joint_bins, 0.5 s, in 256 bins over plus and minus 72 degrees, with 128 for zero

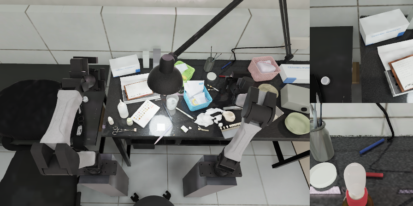R joints -20 116 55 36 -18 -8, 489 -427 23, 92 0 -40, 0 -100 -1, 64. L joints 0 72 70 -42 0 1, 330 303 211, 72 0 -69, -1 -100 -1, 74. Camera -185 24 929, 51 0 -86, 1 -100 1

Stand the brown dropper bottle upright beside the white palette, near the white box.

128 128 128 128 128 128 220 128 128 128 128 128 128 253
